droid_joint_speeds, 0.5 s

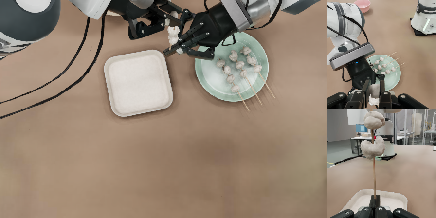R joints 18 33 15 -129 85 109 -160, 275 -53 98, -47 86 -20, 88 48 0, 2. L joints -52 0 -12 -132 -71 159 91, 272 -46 287, -2 -71 -70, -100 4 -1, 18. Camera 1 -1 858, 19 -5 -98, 0 -100 5

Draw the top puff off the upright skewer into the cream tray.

[-0.01, 0.00, 0.01, 0.00, 0.00, 0.00, 0.00, 1.00, -0.06, 0.24, -0.10, -0.16, -0.64, 0.17, 0.71, 0.95]
